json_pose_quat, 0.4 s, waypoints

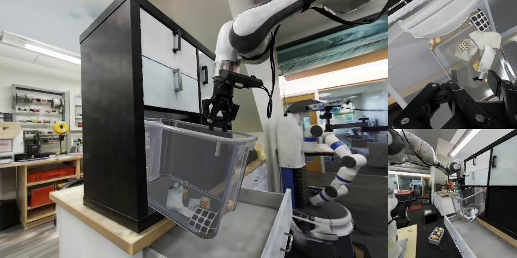R 619 17 305, 21 1 -98, 50 86 12, 50. Camera 376 518 284, 57 -82 4, -82 -57 -6
{"arm": {"position": [0.619, 0.017, 0.305], "rotation": [0.101, 0.264, 0.959, 0.032], "gripper": 0.050}}

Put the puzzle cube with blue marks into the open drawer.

{"arm": {"position": [0.650, 0.020, 0.230], "rotation": [0.053, 0.010, 0.998, 0.022], "gripper": 0.049}}
